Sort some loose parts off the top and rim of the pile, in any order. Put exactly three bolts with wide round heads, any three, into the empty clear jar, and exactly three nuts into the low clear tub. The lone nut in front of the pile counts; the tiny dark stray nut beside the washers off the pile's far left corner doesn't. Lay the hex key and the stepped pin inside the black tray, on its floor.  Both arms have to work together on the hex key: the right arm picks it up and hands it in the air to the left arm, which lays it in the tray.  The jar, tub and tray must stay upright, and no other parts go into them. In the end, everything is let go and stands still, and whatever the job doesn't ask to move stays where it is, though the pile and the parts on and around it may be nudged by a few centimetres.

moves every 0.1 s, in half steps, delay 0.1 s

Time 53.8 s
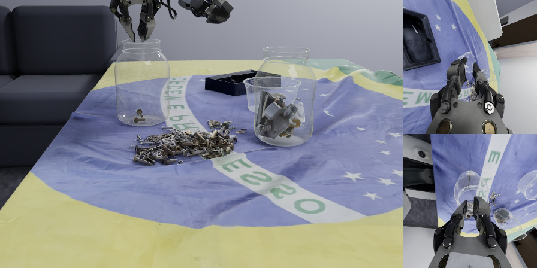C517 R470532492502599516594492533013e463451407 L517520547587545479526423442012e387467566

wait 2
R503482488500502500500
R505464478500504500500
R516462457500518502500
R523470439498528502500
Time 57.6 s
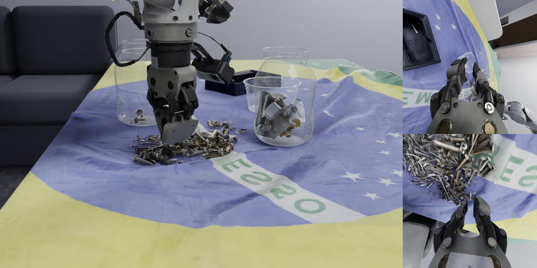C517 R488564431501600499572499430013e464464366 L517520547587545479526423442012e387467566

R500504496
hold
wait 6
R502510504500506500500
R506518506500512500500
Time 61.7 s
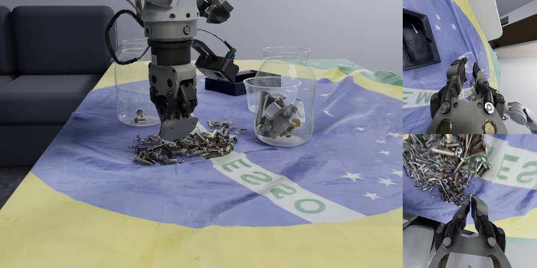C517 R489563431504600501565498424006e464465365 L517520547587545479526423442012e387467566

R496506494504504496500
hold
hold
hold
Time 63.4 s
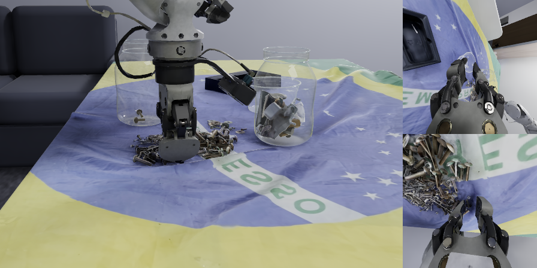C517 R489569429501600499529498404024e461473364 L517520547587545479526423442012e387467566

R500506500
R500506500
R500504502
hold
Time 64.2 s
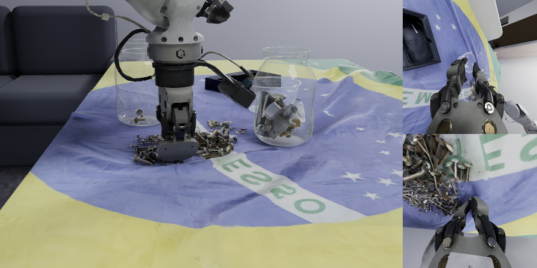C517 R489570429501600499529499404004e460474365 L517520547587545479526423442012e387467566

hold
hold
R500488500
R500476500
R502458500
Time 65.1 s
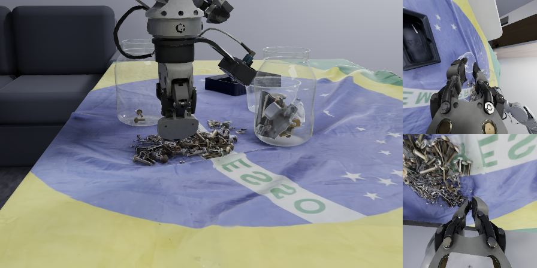C517 R490562430501600499529499404004e462469363 L517520547587545479526423442012e387467566

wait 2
R494482510500498500496
R493464520
R488444545502488496496
R485430565506480494496
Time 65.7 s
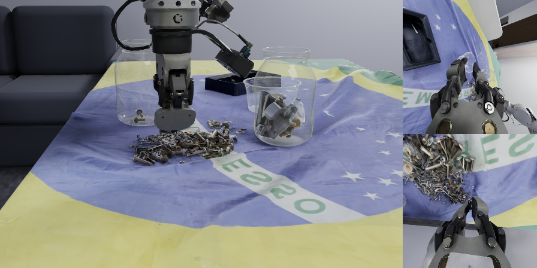C517 R488558432501600498530498405004e463467364 L517520547587545479526423442012e387467566

R480424577506476494496
R482426577506478492496
R480428581506478492496
R478430581506476492496
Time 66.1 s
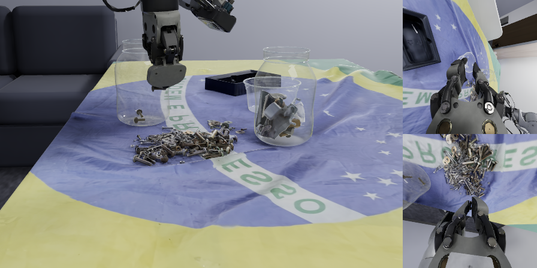C517 R484543446504600503544501410004e466460370 L517520547587545479526423442012e387467566

R478432585506476492496
R476436587504476492496
R480448579504480492496
R483458569504482494496
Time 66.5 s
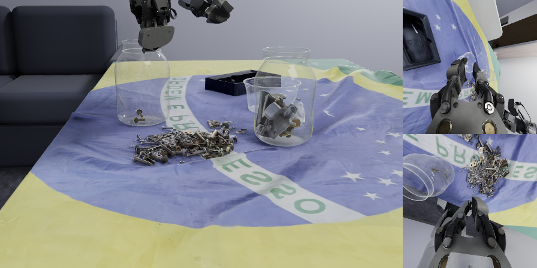C517 R480532461507599507556501417004e468454380 L517520547587545479526423442012e387467566

R485466561504484494496
R485472565504486494496
R481478569504486496496
R481482567504484496496
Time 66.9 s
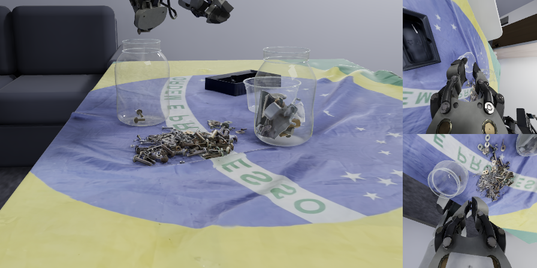C517 R476525476510599511566502425004e467450391 L517520547587545479526423442012e387467566

R483498561504486494496
R487512553502488494496
R486518543502490498496
R488516533502492498496
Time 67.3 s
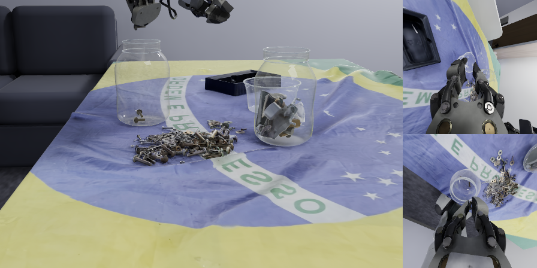C517 R473525487512598515573501432004e465450400 L517520547587545479526423442012e387467566

R493510522
R495514512
R500516510
R498518508500498500496
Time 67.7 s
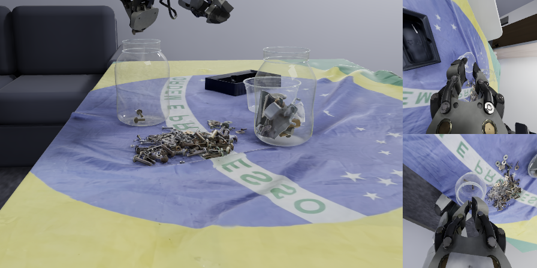C517 R472527491512598516575501434004e464452404 L517520547587545479526423442012e387467566

R498516506
R500516506
R500514506500498498496
R498514506
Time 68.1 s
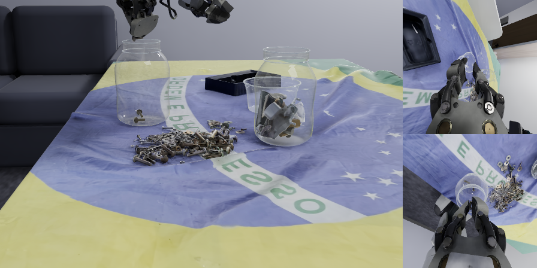C517 R471530493512598516576501435004e463454405 L517520547587545479526423442012e387467566

R498510504
R500504502500498500514
R502500502500498500508
R502500500500500500505
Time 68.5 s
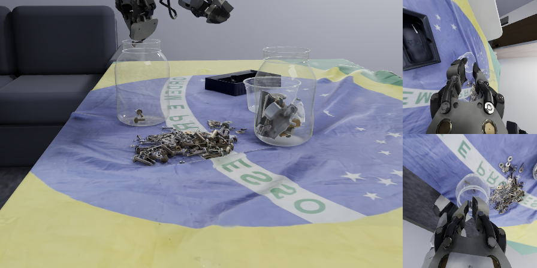C517 R471532493512598516576501436010e463455406 L517520547587545479526423442012e387467566

hold
hold
hold
hold
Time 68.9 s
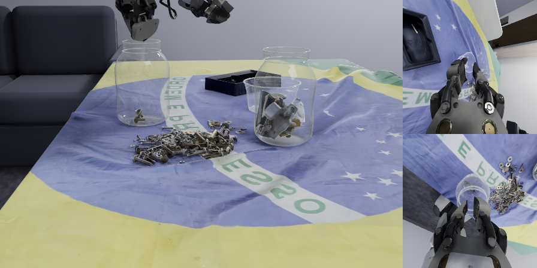C517 R471532493512598516577501436013e463454406 L517520547587545479526423442012e387467566

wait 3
R502484492500504500500
R505470482500506500500
R509466470500518502500
R514472461500532504500
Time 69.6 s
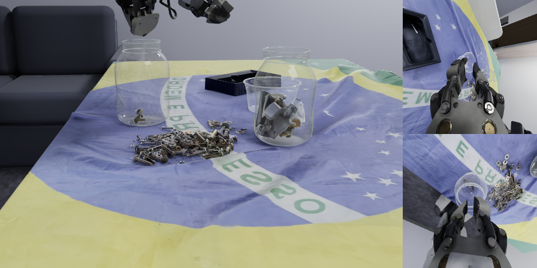C517 R472528491513598515573501432013e464453403 L517520547587545479526423442012e387467566

R514480457500536506500
R514488455500534506500
R514500455500534506500
R529504443496540500500e498374496
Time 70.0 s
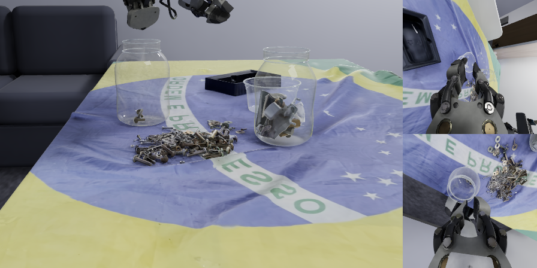C517 R472525484510599513557505418013e466450398 L517520547587545479526423442012e387467566

R535516438496548500500e494402496
R535526438494550500500e494432496
R531536441494548502500e496462496
R522538453496540502500
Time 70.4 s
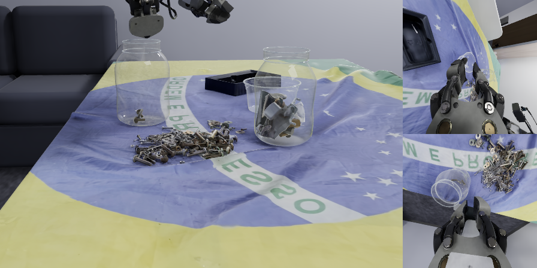C517 R476529474510599509529505404013e466434397 L517520547587545479526423442012e387467566

R514538465498536504500
R508542468498536506500e504514494
R510542468498536506500e502516496
R511542473498536504500
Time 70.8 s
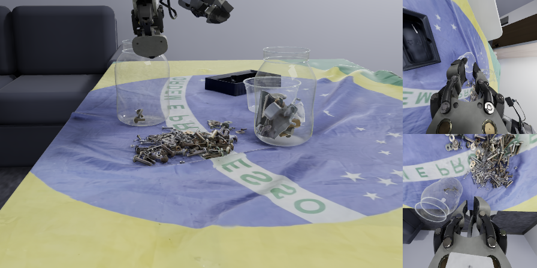C517 R478537467508600504501504400013e466435396 L517520547587545479526423442012e387467566

R509544474500536504500
R507546474500536506500
R509546474500536506500e497502512
R509544476500536506500e495496518
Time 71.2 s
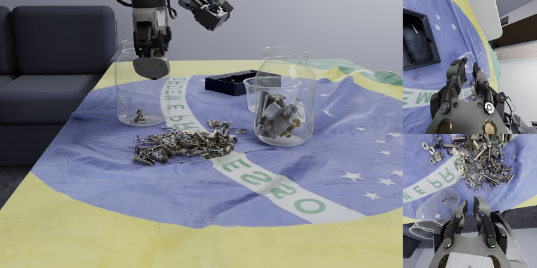C517 R480546462505600502474503403013e467440394 L517520547587545479526423442012e387467566

R515540473496534502500
R513544479498536504500
R505546482498534506500
R505540484498530504500
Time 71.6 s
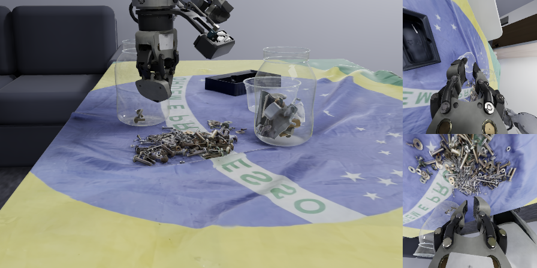C517 R481555458502600500450501413013e467442396 L517520547587545479526423442012e387467566

R505532488500524502500
R502516494500512502500e498504508
R502514496e498502510
R504514498500504498500
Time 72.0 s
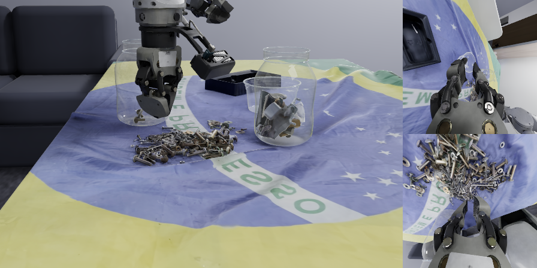C517 R482560456499600499439499421013e466446396 L517520547587545479526423442012e387467566

R502516498
R500516496500504502500
R502516498
R502516498498504500500
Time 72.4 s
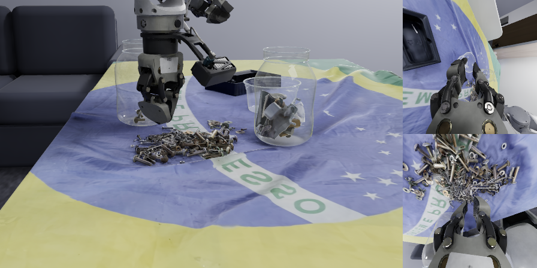C517 R482562456499600499437499422013e466448397 L517520547587545479526423442012e387467566

R500514498
R500508500
hold
hold
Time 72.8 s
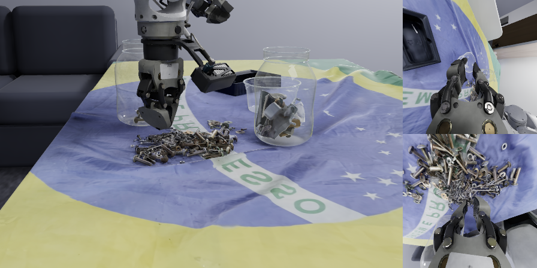C517 R482565455499600499436498423013e466450398 L517520547587545479526423442012e387467566

hold
R504510498502508500500
R506520496502514500500
R504522494500508500500
R500518496
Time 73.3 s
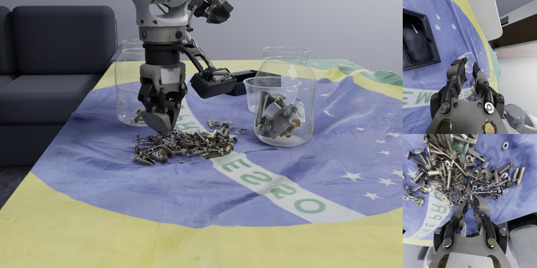C517 R483567455499600500432499426013e466451398 L517520547587545479526423442012e387467566

R500512500
R500510500
R500508500
R498508500
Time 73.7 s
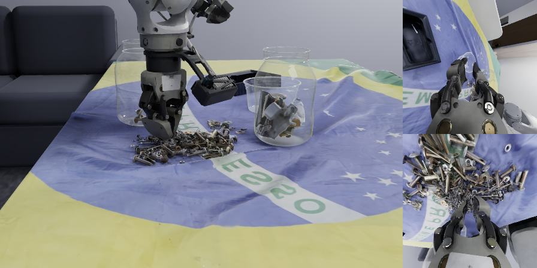C517 R483570455499600499432499427013e465453398 L517520547587545479526423442012e387467566

R498506500
R498508500
R496508500
R496508498
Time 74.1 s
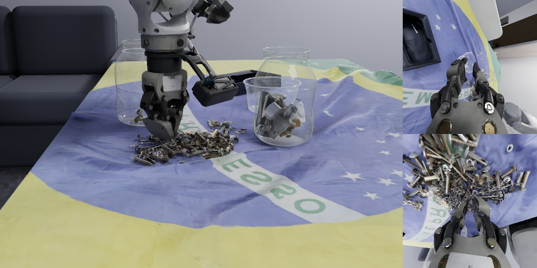C517 R484570455500600500432499427011e465454398 L517520547587545479526423442012e387467566

R496508498500500502488
R494506498500500502488
R494504496
R494504496
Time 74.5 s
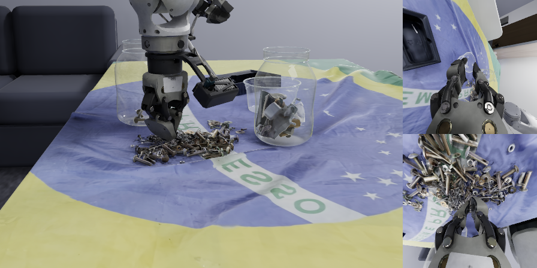C517 R484570455499600500432500427003e465454398 L517520547587545479526423442012e387467566

R494504498
R496504498
R494492498
R496478496
R498458500
R506442502
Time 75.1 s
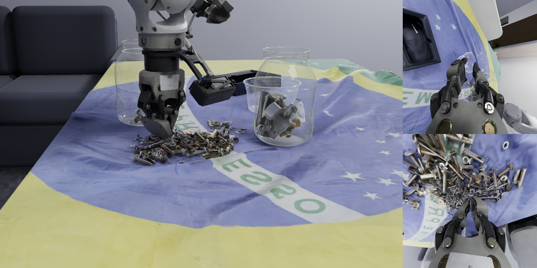C517 R482568455498600499432498427003e466452398 L517520547587545479526423442012e387467566

R506460502
R508484502
R504496500
R502496500
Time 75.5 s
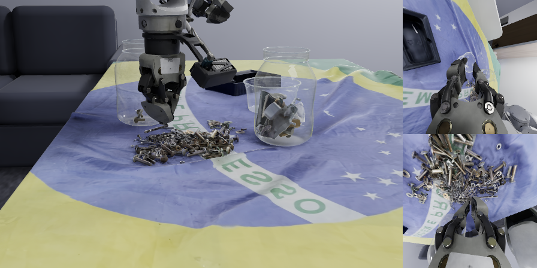C517 R483562455499600500432499427003e466448396 L517520547587545479526423442012e387467566

R504496502
R504496502
R504496502
R502498502
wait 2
R506478502502504500498 L493500478500502500510
R512456505506504500498 L488498457500502500510
R520446507514508503498 L481496439500506502506
R522448507520514505498 L477496431500510502500
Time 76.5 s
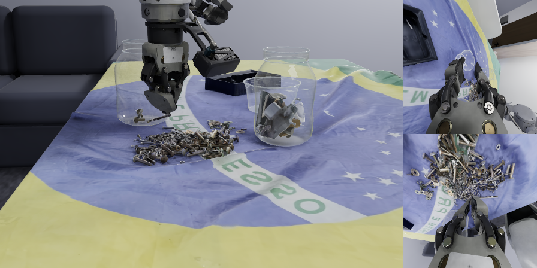C517 R484557456498600503430501429003e467444393 L516520541587545478525423442020e387467566

R524452505520514503498 L477494433500510500500
R522454505520514505498 L475498433500510500500
R522454507522514505498 L473498431500510500500
R524454507522514505498 L473498431500510502500
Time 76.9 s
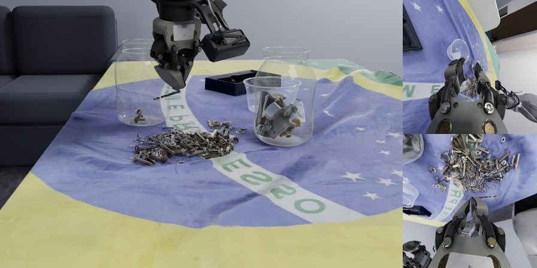C517 R489547458496598518423508437003e468440385 L512518528585545473521423440021e385466567

R524454509520514505498 L473496431500512502500e490514494
R526454509522514505498 L475494431500512500500e490518492
R526454509522514505498 L477494431498510500500
R528456507520514505498 L475492431498510500500
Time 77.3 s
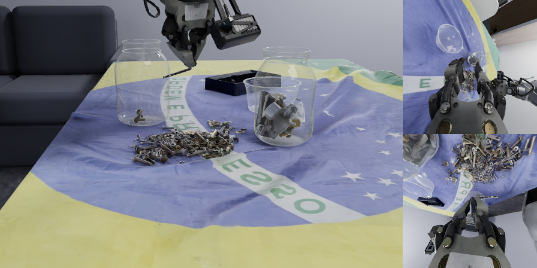C517 R494537460494594533417514446003e468437377 L506518514582545466517423438021e384468566

R527454511522514503498 L473494429498510500500
R527456511522514503498 L473492431498510500500
R526456509520514505498 L473492429498510500500
R527456511522514505498e496516466 L473490429500510498500
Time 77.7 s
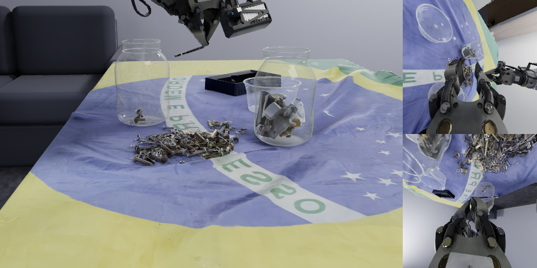C517 R499528463496588548412519457003e468437370 L501516500580545461513423438021e384471565

R529456511522514505498e496522466 L473490431500510500500
R526464509516510505498 L479494429498510500500
R522468511510506502498 L484496425498510500500e507544474
R521468513508506502498 L484498425498510500500e509546472
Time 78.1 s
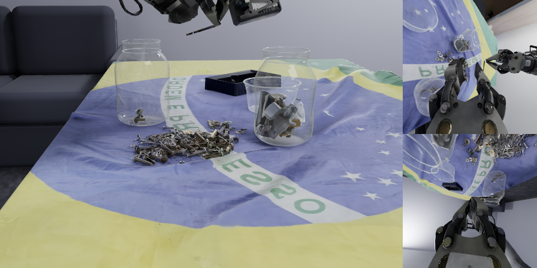C517 R505519465497581559408521467002e467439365 L497515487577546456509423437021e385475562

R514480507 L489496429498510500500
R504494502 L491498438498510500500
L494496448498508498500
Re500514496 L494500458
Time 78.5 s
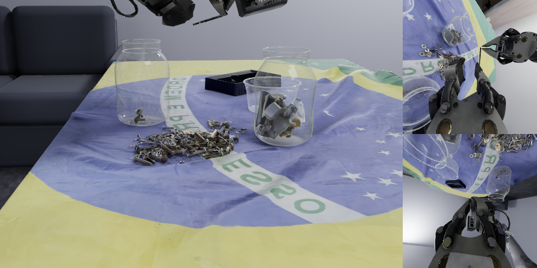C517 R507516466498579561407521470002e467438365 L494515474574545450504423437021e388483558

Re500516496 L495500472500504500500
R498502500 L499500476
R498502500 L503500478
L501502480
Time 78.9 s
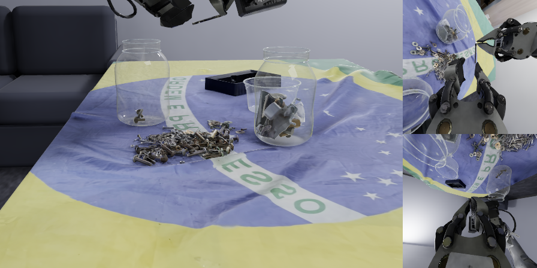C517 R507516466498579561407521470002e467440365 L494515468573545449503423436021e390485555

L501502484
L501504486
L501504486498502500500
L503504486
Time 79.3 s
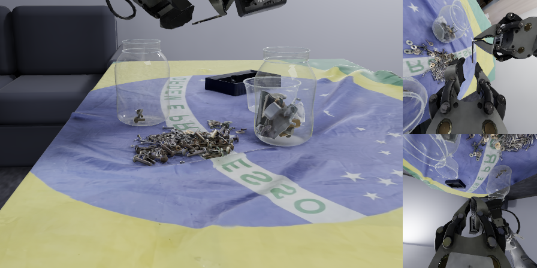C517 R507516466498579561407521470002e467440365 L494516465573545448503423437021e391488553

L503502488
L500500492
hold
hold
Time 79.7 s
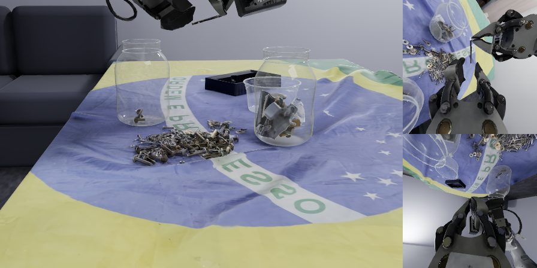C517 R507516466498579561407521470002e467440364 L494516463573544448502422437021e393489552

hold
L508506492
L517510489
L517510487502502500500
L508506492
L508504494
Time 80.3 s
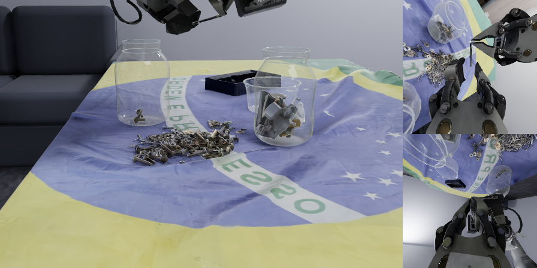C517 R507516466498579561407521470002e467440364 L497517461572545448502423436021e395491550

L508506494
L510506492
L508506492
L508504492
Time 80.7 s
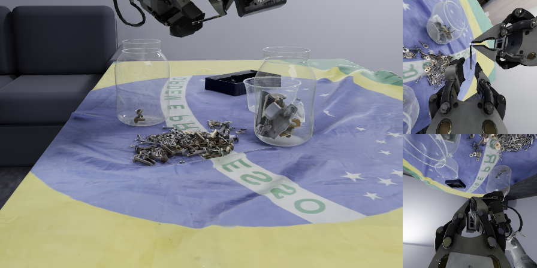C517 R507516466498579561407521470002e467440364 L499519460572545448502423436021e396492549

L508504494
L504502496500500502479
L500500498500500502479
L500498498500500500491
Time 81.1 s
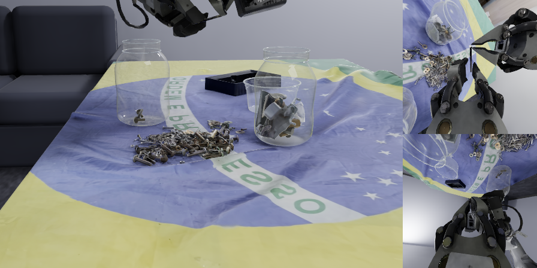C517 R507516466498579561407521470002e467440364 L500519459572546448502423436006e398492548

hold
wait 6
R500500500500500500514
R500500500500500500513
R500500500500500500509
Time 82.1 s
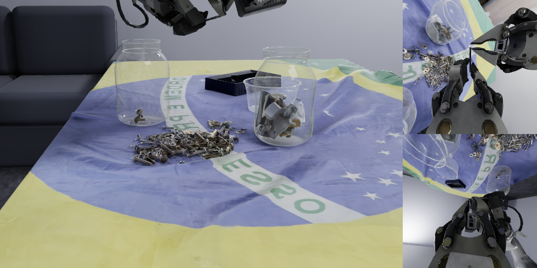C517 R507516466498579561407521470009e467440364 L500519459572546448502423436002e398492548

hold
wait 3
R501490484
R500478466
R505476444 L499504518
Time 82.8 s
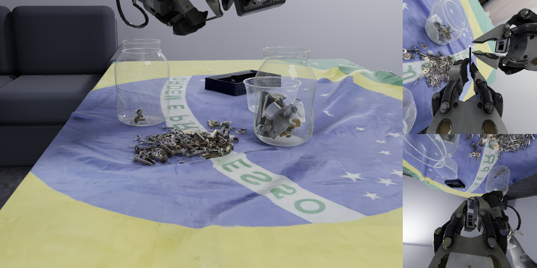C517 R507515466497579561407521469013e467440364 L500519459572546448502423436002e398492548

R505480432 L496508534
R505484438 L496512538502498502498
R503488438 L500516550506496506498
R501492432 L503518566510494510498
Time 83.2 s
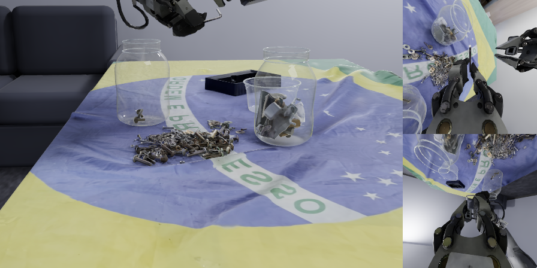C517 R507511453498579561407521469013e463437353 L499520464572546448503423436002e396490551

R503494430 L505518572512494511498
R503496432 L507518570512494509498
R503498432 L508520574512492509498e487482517
R503500430 L510520577510492510498e487484513
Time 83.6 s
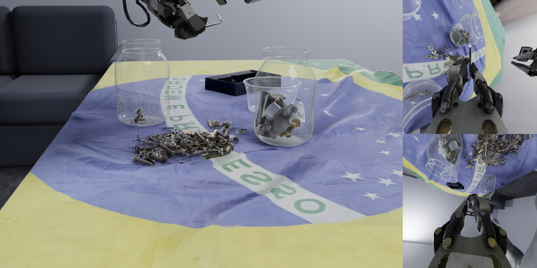C517 R507510441498579561407521469013e459436344 L500523476570554454510428431002e394485555

R503500430 L512520575510492510498
R501500430 L514520577512492511498
R501500430 L514518575512494509498
R503502432 L516514577512494509498
